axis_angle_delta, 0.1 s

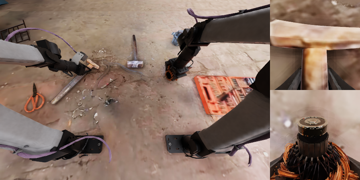R 371 -231 39, -5 8 -100, -93 -37 2, 73. L 437 327 14, 48 -32 -81, -55 -84 1, 30. Camera 97 -1 448, 38 -1 -92, -1 -100 0

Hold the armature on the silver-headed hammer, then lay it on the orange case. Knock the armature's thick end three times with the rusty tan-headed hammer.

right position: 0.2 0.0 1.9; rotation: 0.50 -0.84 0.19 0.8; gripper: 3.2
left position: 0.7 0.0 2.7; rotation: 0.23 -0.95 -0.19 2.3; gripper: 0.0
